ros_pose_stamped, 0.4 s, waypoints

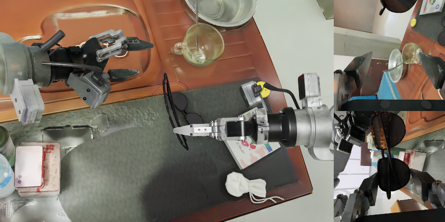R 323 -5 258, 8 93 -35, 25 -36 -90, 53. L 459 55 261, 24 -93 -29, -30 21 -93, 69. Camera 154 207 857, 31 -29 -91, -10 -96 27
right_pose: {position: {x: 0.3232, y: -0.0048, z: 0.2585}, orientation: {x: -0.819, y: -0.081, z: -0.107, w: 0.558}}
right_gripper: {position: 0.0528}
left_pose: {position: {x: 0.4587, y: 0.0549, z: 0.2613}, orientation: {x: -0.197, y: 0.779, z: -0.595, w: 0.004}}
left_gripper: {position: 0.0691}

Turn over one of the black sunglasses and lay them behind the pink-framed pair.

right_pose: {position: {x: 0.3443, y: -0.0245, z: 0.3104}, orientation: {x: -0.755, y: 0.054, z: -0.105, w: 0.645}}
right_gripper: {position: 0.0114}
left_pose: {position: {x: 0.4242, y: 0.0413, z: 0.3091}, orientation: {x: -0.038, y: 0.720, z: -0.693, w: -0.005}}
left_gripper: {position: 0.0743}
